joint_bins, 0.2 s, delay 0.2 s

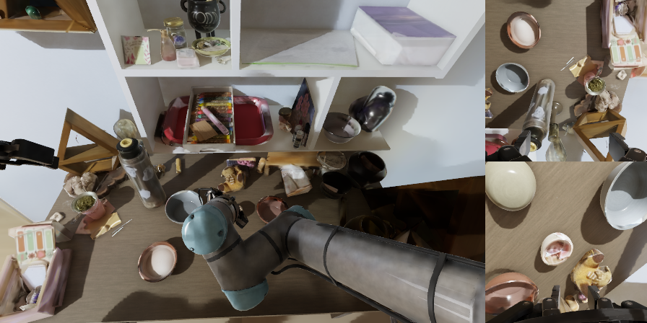R joints 124 -82 129 -166 -118 73, 435 -3 152, 62 -15 -77, 60 72 34, 35. L joints 73 -126 112 -102 -82 -15, 374 369 423, 45 0 -89, 0 100 1, 88. Camera 81 -3 765, 64 -5 -76, -5 -100 3

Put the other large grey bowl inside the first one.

134 136 120 132 126 135 103 128 128 128 128 128 128 255
